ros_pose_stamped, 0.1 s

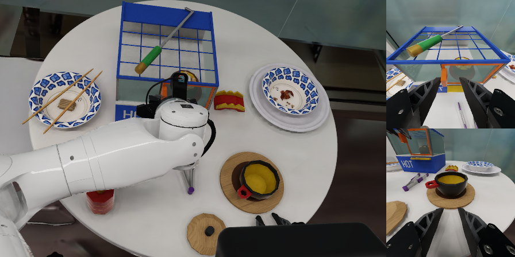R 251 -236 23, 90 8 -43, 9 -100 0, 30. L 507 -5 162, 82 -6 -58, -8 -100 -1, 36. Camera 5 141 856, 50 -23 -83, -13 -97 19
right_pose: {position: {x: 0.2515, y: -0.2361, z: 0.0227}, orientation: {x: -0.846, y: -0.037, z: -0.532, w: 0.022}}
right_gripper: {position: 0.0295}
left_pose: {position: {x: 0.5074, y: -0.0051, z: 0.1616}, orientation: {x: 0.887, y: -0.037, z: 0.461, w: 0.016}}
left_gripper: {position: 0.0360}

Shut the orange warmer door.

right_pose: {position: {x: 0.2515, y: -0.2362, z: 0.0225}, orientation: {x: -0.846, y: -0.036, z: -0.532, w: 0.023}}
right_gripper: {position: 0.0300}
left_pose: {position: {x: 0.4813, y: 0.0000, z: 0.1815}, orientation: {x: 0.886, y: -0.039, z: 0.462, w: 0.017}}
left_gripper: {position: 0.0362}
